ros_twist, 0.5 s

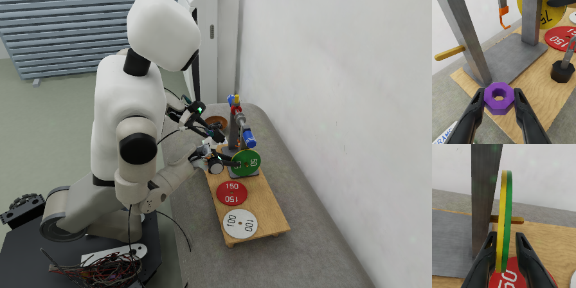R 275 -73 161, 94 -6 -34, -1 -99 15, 14. L 232 113 141, 68 -65 -35, -72 -68 -14, 26. Camera 41 -712 827, 19 73 -66, 97 -25 0

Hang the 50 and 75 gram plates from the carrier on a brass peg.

right_twist: {linear: {x: -0.060, y: 0.003, z: 0.021}, angular: {x: 0.00, y: 0.00, z: 0.00}}
right_gripper: {position: 0.014}
left_twist: {linear: {x: 0.000, y: 0.000, z: 0.000}, angular: {x: 0.00, y: 0.00, z: 0.00}}
left_gripper: {position: 0.000}
